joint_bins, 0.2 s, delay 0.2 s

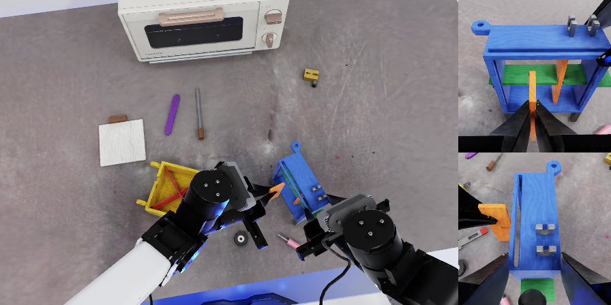R joints 37 52 38 -28 14 12, 253 -166 146, 68 23 -69, 33 -95 0, 46. L joints -45 102 59 11 23 13, 296 -87 116, 28 -82 -51, -95 -32 0, 5. Camera 153 10 764, 34 -4 -94, -14 -99 0

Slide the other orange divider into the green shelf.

128 128 128 128 128 128 95 128 129 130 127 128 128 0
